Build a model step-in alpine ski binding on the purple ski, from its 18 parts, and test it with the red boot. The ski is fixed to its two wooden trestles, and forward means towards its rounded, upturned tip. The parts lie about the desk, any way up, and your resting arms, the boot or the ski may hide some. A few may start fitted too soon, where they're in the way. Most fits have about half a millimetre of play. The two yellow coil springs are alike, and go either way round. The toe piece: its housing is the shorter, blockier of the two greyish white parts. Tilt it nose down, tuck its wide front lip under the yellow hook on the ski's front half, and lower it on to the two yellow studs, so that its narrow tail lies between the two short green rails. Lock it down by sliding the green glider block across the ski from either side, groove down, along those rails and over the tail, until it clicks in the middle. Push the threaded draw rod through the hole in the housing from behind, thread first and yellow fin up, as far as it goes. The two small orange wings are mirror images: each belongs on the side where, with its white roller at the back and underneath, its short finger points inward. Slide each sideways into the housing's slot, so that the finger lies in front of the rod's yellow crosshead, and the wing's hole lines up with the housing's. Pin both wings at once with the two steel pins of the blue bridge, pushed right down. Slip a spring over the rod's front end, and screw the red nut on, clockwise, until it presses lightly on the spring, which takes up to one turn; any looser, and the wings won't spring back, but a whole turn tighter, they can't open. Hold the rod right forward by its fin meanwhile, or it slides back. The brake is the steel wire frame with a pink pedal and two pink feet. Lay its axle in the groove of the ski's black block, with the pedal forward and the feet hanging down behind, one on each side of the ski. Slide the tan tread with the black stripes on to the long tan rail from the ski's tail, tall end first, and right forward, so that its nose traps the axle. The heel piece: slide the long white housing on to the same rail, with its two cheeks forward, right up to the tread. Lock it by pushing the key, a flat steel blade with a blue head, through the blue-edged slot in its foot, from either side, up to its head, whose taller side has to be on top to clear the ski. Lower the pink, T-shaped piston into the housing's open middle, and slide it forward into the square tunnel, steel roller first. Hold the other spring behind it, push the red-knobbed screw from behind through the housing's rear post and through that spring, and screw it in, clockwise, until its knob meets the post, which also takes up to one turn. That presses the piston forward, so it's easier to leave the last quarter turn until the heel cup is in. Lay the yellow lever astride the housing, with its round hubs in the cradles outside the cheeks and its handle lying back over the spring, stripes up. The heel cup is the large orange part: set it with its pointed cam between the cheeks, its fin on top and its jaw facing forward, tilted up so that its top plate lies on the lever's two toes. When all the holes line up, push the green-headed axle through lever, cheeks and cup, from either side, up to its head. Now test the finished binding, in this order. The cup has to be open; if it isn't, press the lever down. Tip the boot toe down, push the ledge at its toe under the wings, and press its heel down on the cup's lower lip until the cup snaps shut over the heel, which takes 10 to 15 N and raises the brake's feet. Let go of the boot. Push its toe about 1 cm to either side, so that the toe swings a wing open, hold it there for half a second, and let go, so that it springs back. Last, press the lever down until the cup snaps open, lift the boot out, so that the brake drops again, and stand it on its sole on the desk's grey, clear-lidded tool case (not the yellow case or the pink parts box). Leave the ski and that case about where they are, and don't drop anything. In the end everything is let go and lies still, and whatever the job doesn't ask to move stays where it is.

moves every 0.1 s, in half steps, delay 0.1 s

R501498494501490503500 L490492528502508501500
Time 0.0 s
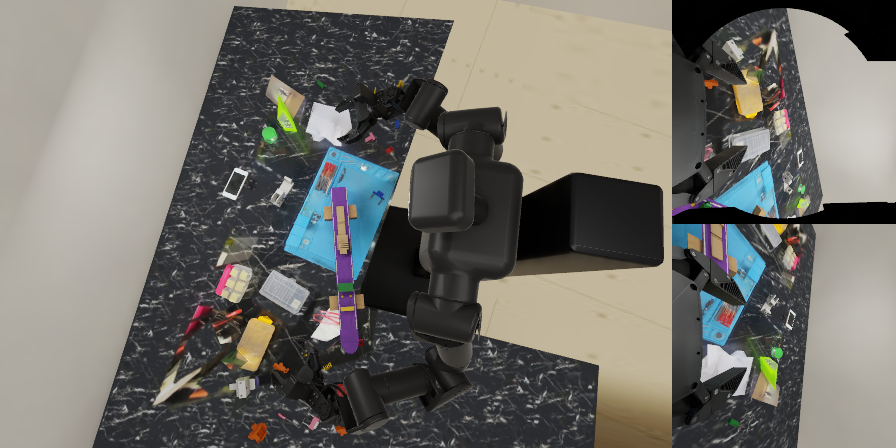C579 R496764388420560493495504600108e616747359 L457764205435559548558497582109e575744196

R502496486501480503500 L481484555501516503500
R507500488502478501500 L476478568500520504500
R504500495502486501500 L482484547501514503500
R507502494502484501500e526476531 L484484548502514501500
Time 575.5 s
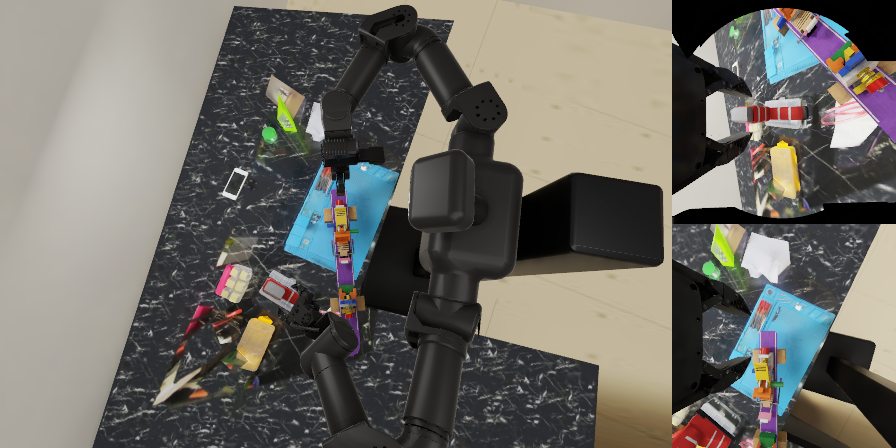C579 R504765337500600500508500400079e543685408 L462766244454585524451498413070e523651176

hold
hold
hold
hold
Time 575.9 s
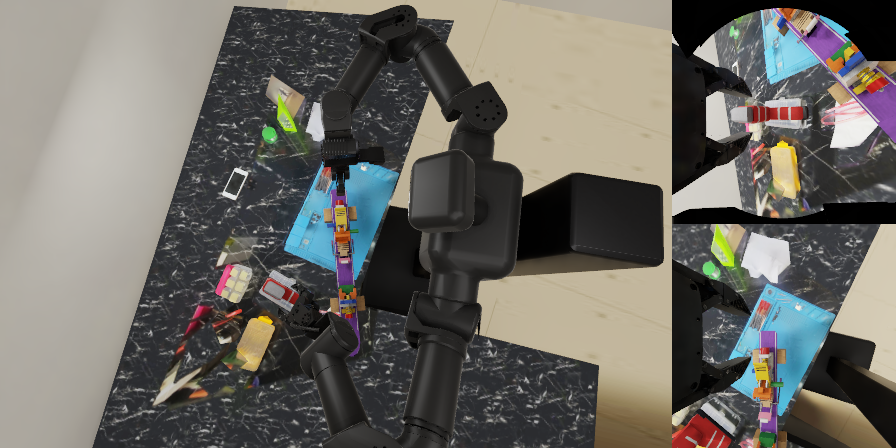C579 R504765337500600500508500400079e543685408 L462766244454585524451498413070e523651176

done
